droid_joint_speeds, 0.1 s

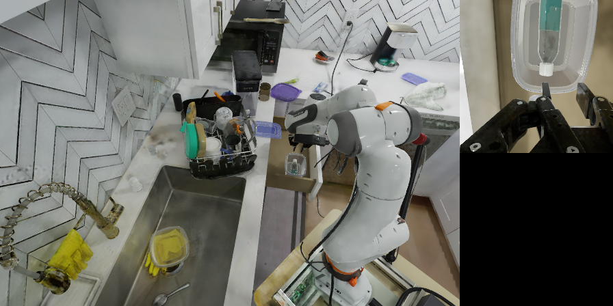R joints -25 17 -12 -124 10 143 6, 455 -339 -65, 3 1 -100, 77 64 3, 34. Camera 51 477 872, 50 -42 -76, -64 -76 0

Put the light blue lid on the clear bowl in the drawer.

[-0.01, -0.29, 0.11, 0.37, -0.14, -0.67, -0.87, 0.62]
